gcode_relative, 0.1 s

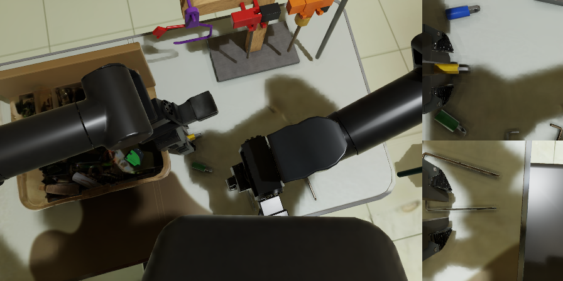R 219 -78 8, 1 0 -100, -8 100 0, 23. L 361 40 -15, 4 -27 -96, -99 -13 -1, 15. Camera 156 24 780, 23 -5 -97, -23 -97 0

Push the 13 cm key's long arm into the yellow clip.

T1 G91 G1 X0.0 Y0.0 Z0.0 A0.0 B0.0 C0.0 S22.1
T2 G91 G1 X0.4 Y0.1 Z0.0 A0.0 B0.0 C0.0 S0.0
